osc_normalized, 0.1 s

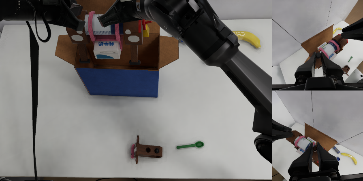R 395 33 408, 64 42 -64, 55 -84 0, 11. L 393 149 393, 56 -40 -73, -60 -80 -3, 16. Camera -11 -21 851, 40 5 -92, 1 -100 -5

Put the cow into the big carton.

[0.000, 0.000, -0.008, 0.000, 0.000, 0.000, 1.00, 0.005, 0.001, -0.007, 0.000, 0.000, 0.000, 1.00]
